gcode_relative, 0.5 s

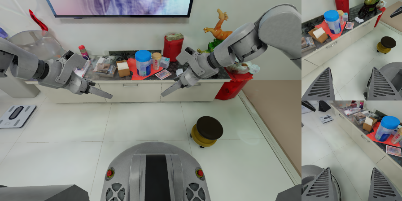R 480 -71 274, 32 48 -82, 83 -56 0, 119. L 445 258 285, 45 -36 -82, -63 -78 -1, 119. Base. Head 0 51. Camera 41 25 705, 63 0 -78, 0 -100 0

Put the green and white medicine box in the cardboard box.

M100 (base) 25.3 1.7 -0.4
